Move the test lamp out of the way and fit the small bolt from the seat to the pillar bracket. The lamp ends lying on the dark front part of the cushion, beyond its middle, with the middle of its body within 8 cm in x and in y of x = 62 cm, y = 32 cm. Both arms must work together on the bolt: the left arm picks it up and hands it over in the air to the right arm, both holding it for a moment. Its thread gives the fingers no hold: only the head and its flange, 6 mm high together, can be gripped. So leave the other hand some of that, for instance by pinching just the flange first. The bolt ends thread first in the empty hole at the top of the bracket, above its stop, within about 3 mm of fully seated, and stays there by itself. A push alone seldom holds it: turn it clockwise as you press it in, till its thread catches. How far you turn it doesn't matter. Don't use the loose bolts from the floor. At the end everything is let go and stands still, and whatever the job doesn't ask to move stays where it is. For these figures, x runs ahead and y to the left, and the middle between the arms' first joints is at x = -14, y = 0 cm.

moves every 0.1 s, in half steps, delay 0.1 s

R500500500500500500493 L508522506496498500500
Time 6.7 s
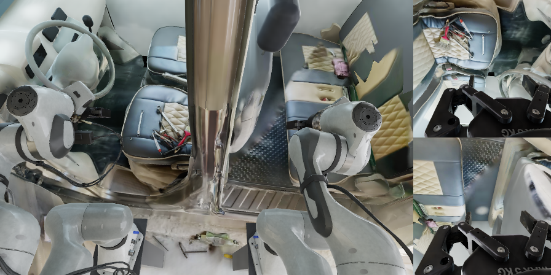C560 R590681368499588547400498502087e570637219 L403677376502586550400500503087e412635225

R500500500500500500493 L513544513494494498500
R500500500500500500488 L521562521492492498492
R500500500500500500494 L523564523492492498492
L523564521492492500494
L515540515496494500500
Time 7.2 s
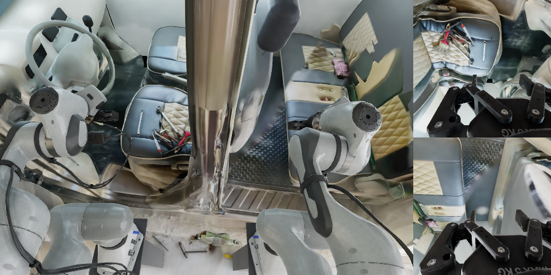C560 R590681368499588547400498502074e570637219 L408691379500590544400502496079e413629231

R500500500500500500493 L515542513494494498494
R500500500500500500493 L519552515492494498494
R500500500500500500495 L525570521490492498500
L517546519496494498500
R500500500500500500493 L515540515494496500495
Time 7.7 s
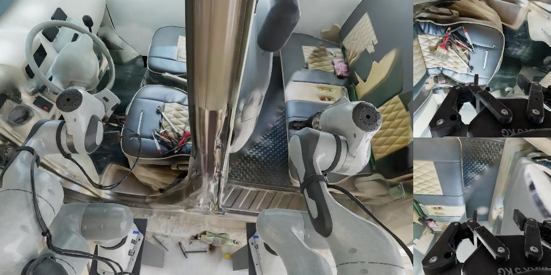C560 R590681368499588547400498502067e570637219 L412705383499593538400503491073e414620243

R500500500500500500493 L517550513492492498495
L525570521490492498500
L517544521496496500500
R500500500500500500493 L515538515496494500494
R500500500500500500493 L517548515492492498494
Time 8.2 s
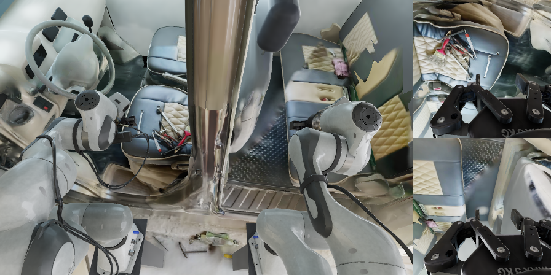C560 R590681368499588547400498502057e570637219 L417717387498595532401503485066e415613257

R500500500500500500495 L521570521490492498495
L515546521494494498500
R500500500500500500493 L515540517494494500494
R500500500500500500493 L515548513492492500494
L523570521490492498495
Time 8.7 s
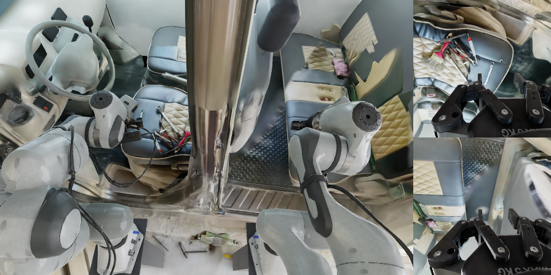C560 R590681368499588547400498502045e570637219 L421731390498597524403503478055e416610273

L515546521496496498500
R500500500500500500494 L511540517496494500495
R500500500500500500493 L515548513492492500495
L523570521490492500495
L515548523494496500500
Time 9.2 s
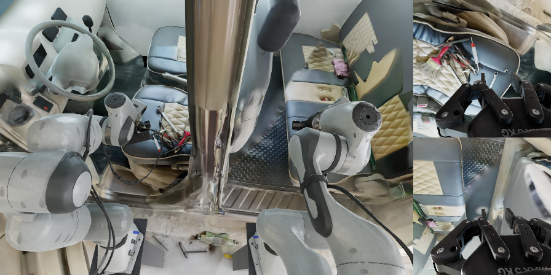C560 R590681368499588547400498502039e570637219 L426746394498599517404503471051e417609292

R500500500500500500493 L511540517496496500494
R500500500500500500493 L515548515494492500494
L523570519490492498495
L517550521494494498500
R500500500500500500494 L513540517494494500495
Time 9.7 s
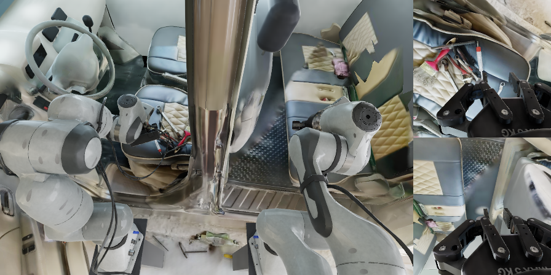C560 R590681368499588547400498502031e570637219 L431760399499599511406503466045e417613312

R500500500500500500494 L515546515492494500494
L521566519490494500495
L515550521494494498500
R500500500500500500493 L511532515496494500494
R500500500500500500493 L510526508496496500494
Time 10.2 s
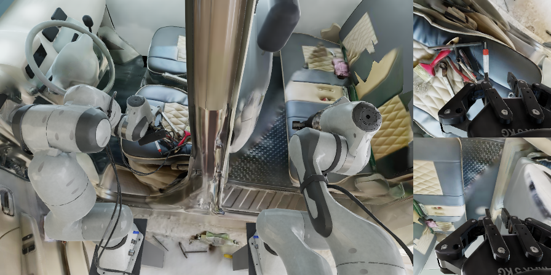C560 R590681368499588547400498502023e570637219 L434771402500600505408502460037e417620327

R500500500500500500495 L512534509496496500500
L509532510
L506520508498498500500
L506516506
L504514506496498500500
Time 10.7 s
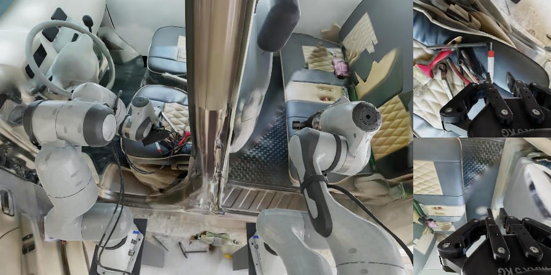C560 R590681368499588547400498502018e570637219 L437777404500600502409501458033e418624332

L504516504
L506514504
L506514504498498500500
L504510504
L500506504
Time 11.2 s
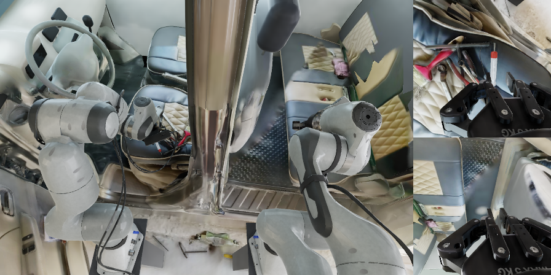C560 R590681368499588547400498502018e570637219 L438781404500600500410500457033e418626336

L500500500
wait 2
L500524500
L500548500
L502560502500498500500
L500550504
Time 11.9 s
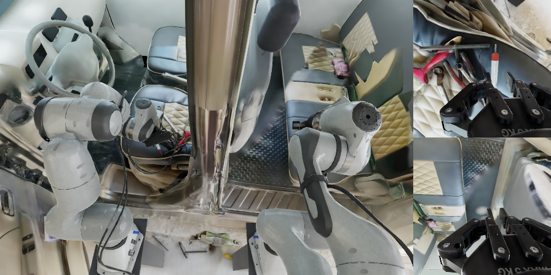C560 R590681368499588547400498502018e570637219 L438787404500600499410500457033e419629339

L500528504
L500520504
L500514502
L500506502
L500504502502500500467
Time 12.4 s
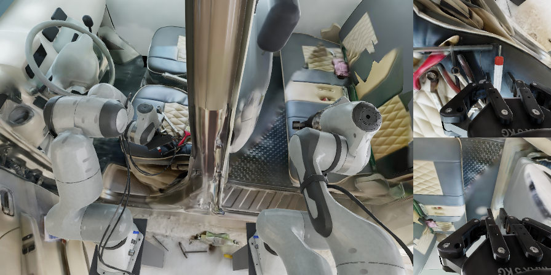C560 R590681368499588547400498502018e570637219 L438793404500600499410500456033e420634344

L498504502502500500467
L500502500502500500471
L500500500500500500481
L500500500500500500486
L500500500500500500486
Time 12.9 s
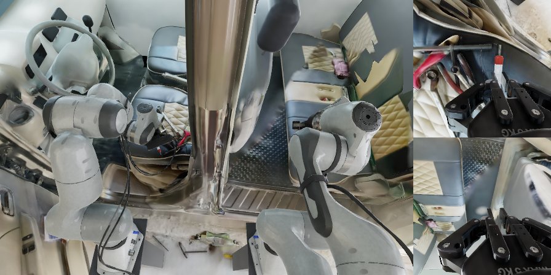C560 R590681368499588547400498502018e570637219 L437792404500600500410500456014e420633343

L500500500500500500486
L500490500
L500480500
L498462504
L498452508
L493438514
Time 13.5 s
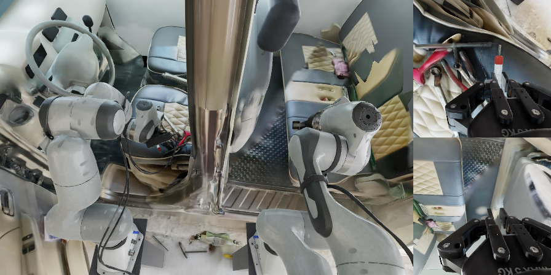C560 R590681368499588547400498502018e570637219 L437787405499600500410500456014e420630340

L493430518
L496456510
L500488502
L504512498
L502506502
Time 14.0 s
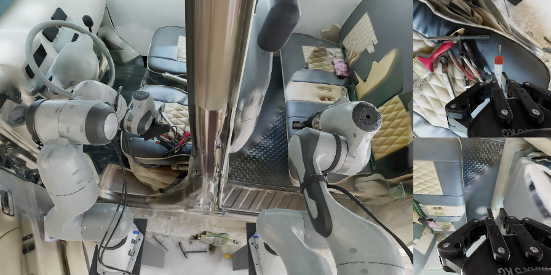C560 R590681368499588547400498502018e570637219 L436776408499600500410499456014e418624333

hold
hold
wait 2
L487494517
L476488535
L463482550500502500490
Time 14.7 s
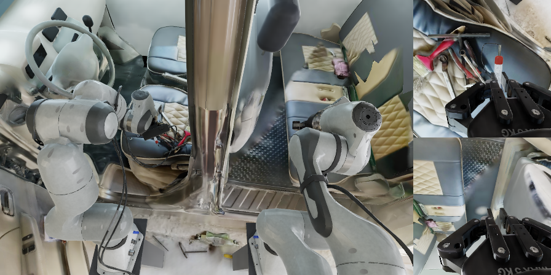C560 R590681368499588547400498502018e570637219 L434775412500600500410500456014e417625335

L463484552
L463486552
L465488556498502498490
L469490561
L473490561498504500490
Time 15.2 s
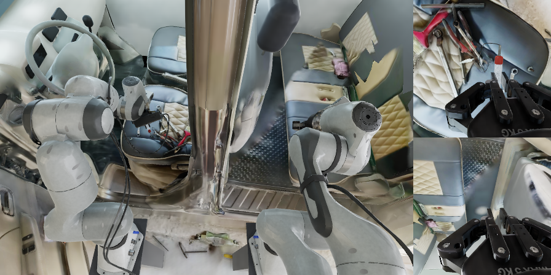C560 R590681368499588547400498502018e570637219 L425771424500600500410500457014e414628338

L481496563
L485502569
L485508569
L489510570
L493510570500502500490
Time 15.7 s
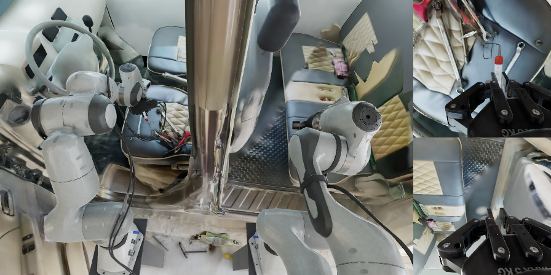C560 R590681368499588547400498502018e570637219 L420770441500600500409500459014e412636346

L495512570
L495514570
L494514572
L496512572
L497532562500502500490
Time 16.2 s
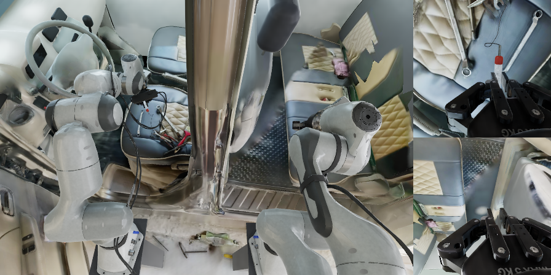C560 R590681368499588547400498502018e570637219 L419772459501600500409501459014e411648355

L497548554
L498540532
L499540518
L500546510
L500556510
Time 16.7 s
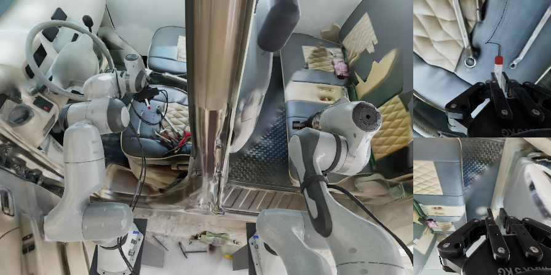C560 R590681368499588547400498502018e570637219 L418783468501600499408501460014e412662362

L499550512
L500524506
L498514504
L500512502
L500508502
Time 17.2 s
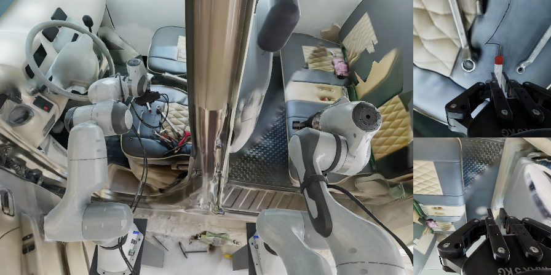C560 R590681368499588547400498502018e570637219 L418790469501600499408501460014e412669364

L500506502500500502518
L500506502500500502518
L500506502500500502518
L500504502500500500508
hold
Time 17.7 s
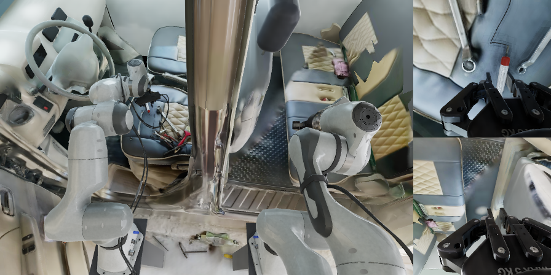C560 R590681368499588547400498502018e570637219 L418791469501600499408500460032e412669364

hold
L498504500
L498504500
hold
hold
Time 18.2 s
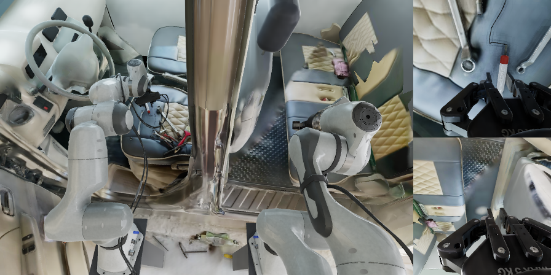C560 R590681368499588547400498502018e570637219 L418791469501600499408501460031e412669364

hold
L502488500
L502474500
L500436490
L499408476
